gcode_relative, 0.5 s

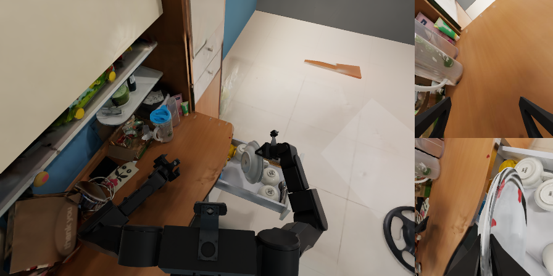R 527 -216 125, 30 67 -68, 15 -74 -66, 10. L 458 215 98, 84 -22 -50, -50 -67 -54, 86. Camera -141 -5 1199, 57 4 -82, 7 -100 0

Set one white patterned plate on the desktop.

T1 G91 G1 X-13.1 Y15.8 Z49.7 A-10.6 B-4.1 C8.3 S0.0
T2 G91 G1 X6.4 Y-1.9 Z-1.5 A3.1 B-3.2 C-6.9 S79.9
